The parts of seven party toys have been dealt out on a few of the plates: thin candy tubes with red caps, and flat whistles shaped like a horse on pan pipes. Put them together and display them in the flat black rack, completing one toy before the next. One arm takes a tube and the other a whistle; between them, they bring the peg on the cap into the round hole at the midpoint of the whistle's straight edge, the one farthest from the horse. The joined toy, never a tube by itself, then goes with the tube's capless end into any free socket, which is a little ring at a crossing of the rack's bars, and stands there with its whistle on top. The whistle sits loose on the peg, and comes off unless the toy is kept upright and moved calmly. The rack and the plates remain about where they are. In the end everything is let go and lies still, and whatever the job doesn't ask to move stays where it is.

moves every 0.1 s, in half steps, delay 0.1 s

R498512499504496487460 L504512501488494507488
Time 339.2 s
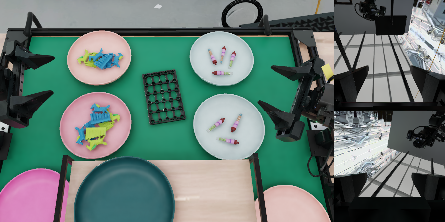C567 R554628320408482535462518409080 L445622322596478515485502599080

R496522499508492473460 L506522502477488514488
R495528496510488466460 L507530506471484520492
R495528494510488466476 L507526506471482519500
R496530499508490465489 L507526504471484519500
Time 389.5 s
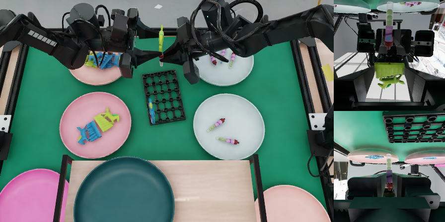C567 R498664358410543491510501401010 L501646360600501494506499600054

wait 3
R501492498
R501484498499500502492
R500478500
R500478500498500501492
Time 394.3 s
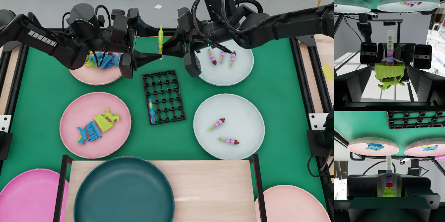C567 R498656358410542491510500401010 L501646360600501494506499600067

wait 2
L491494502
L481488501
L477484501
L475484501
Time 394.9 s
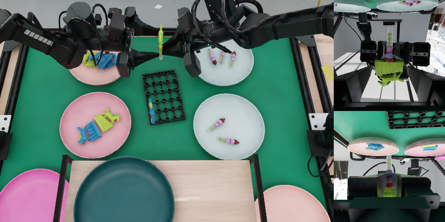C567 R498656358410542491510500401010 L498645360600501494506499600067

L475482501
L477484501
L487490502
L496496501
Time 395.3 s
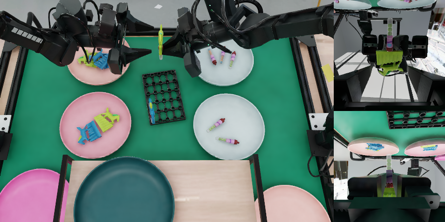C567 R498656358410542491510500401010 L494642360600501494506499600067

hold
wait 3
L470498550499480502500
L408500631498442499500
L383500653498430499500
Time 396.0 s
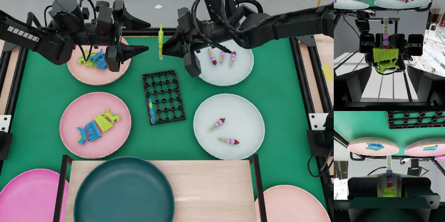C567 R498656358410542491510500401010 L486642371600501510490499600067

L428502585500460500500
L485498516500492500500
L501500496
hold
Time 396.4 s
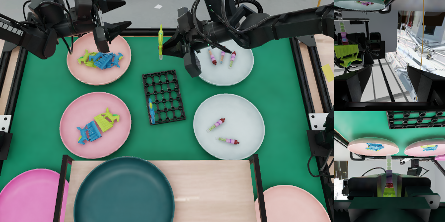C567 R498656358410542491510500401010 L477642382596501527473499596067

hold
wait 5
R492510500499504498492
R469536499499516498492
R445560494496526499492
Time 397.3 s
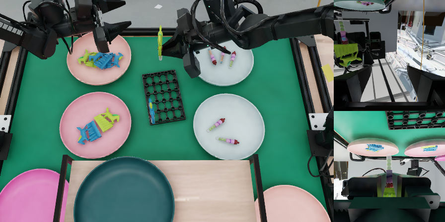C567 R495659358410543494507500400010 L477642382596501528473499596067

R438570492496534501492
R447564488495532503492
R466542490497524503492
R485516495499510502492
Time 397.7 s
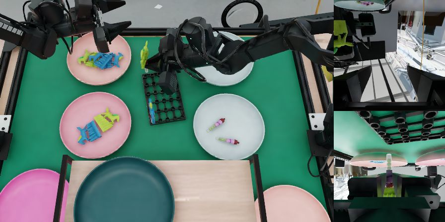C567 R485671356410543512486498401010 L477642382596501528473499596067

hold
hold
hold
hold
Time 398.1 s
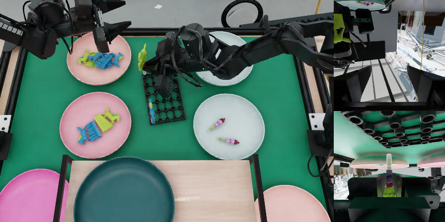C567 R485672356410542513485498401010 L477642382596501528473499596067

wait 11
R502506501
R501512502
R501516502
R501514502
R502512501
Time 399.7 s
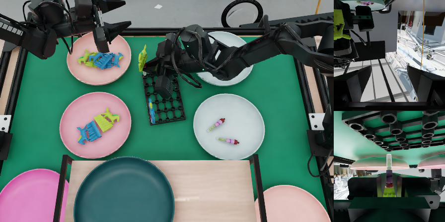C567 R485674356410542513485498401010 L477642382596501528473499596067

R501508502
R498504499
R496502499
R497500495
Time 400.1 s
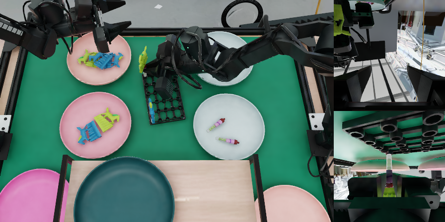C567 R485675356410542513485498401010 L477642382596501528473499596067

R501502496
R505502497
R506500500
R506502502
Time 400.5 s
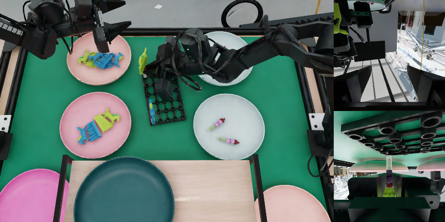C567 R485676355410543513485498401010 L477642382596501528473499596067

R502500507
R500502506
R496500505
R496502501
